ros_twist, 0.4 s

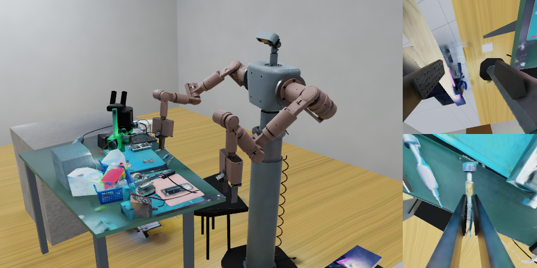R 521 -392 34, 12 10 -99, 58 -81 -1, 8. L 422 417 119, 0 -1 -100, 0 -100 1, 82. Camera 982 1617 873, -32 -88 -34, -94 34 0

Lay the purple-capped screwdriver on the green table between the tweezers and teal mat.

right_twist: {linear: {x: 0.001, y: 0.007, z: 0.016}, angular: {x: 0.00, y: 0.00, z: 0.01}}
right_gripper: {position: 0.000}
left_twist: {linear: {x: 0.000, y: 0.000, z: 0.000}, angular: {x: 0.00, y: 0.00, z: 0.00}}
left_gripper: {position: 0.082}
